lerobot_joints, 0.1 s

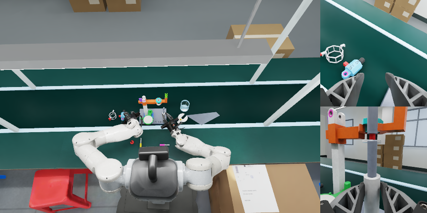R joints -58 -48 10 -86 41 -33 -28, 501 -60 150, 88 48 4, 48 -88 3, 22. L joints 24 -42 7 -108 -107 -30 74, 502 200 161, 76 25 -59, 49 -83 27, 33. Camera -152 -30 1395, 50 0 -86, -2 -100 -1
{"right_j1.pos": -57.9, "right_j2.pos": -48.0, "right_j3.pos": 9.7, "right_j4.pos": -85.7, "right_j5.pos": 40.7, "right_j6.pos": -33.0, "right_j7.pos": -27.8, "right_grip.pos": 26, "left_j1.pos": 24.4, "left_j2.pos": -42.5, "left_j3.pos": 7.4, "left_j4.pos": -108.4, "left_j5.pos": -106.8, "left_j6.pos": -30.3, "left_j7.pos": 73.8, "left_grip.pos": 40}

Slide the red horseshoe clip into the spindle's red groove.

{"right_j1.pos": -57.9, "right_j2.pos": -48.0, "right_j3.pos": 9.7, "right_j4.pos": -85.7, "right_j5.pos": 40.7, "right_j6.pos": -33.0, "right_j7.pos": -27.8, "right_grip.pos": 0, "left_j1.pos": 22.4, "left_j2.pos": -42.0, "left_j3.pos": 9.4, "left_j4.pos": -110.2, "left_j5.pos": -116.2, "left_j6.pos": -32.9, "left_j7.pos": 74.3, "left_grip.pos": 41}
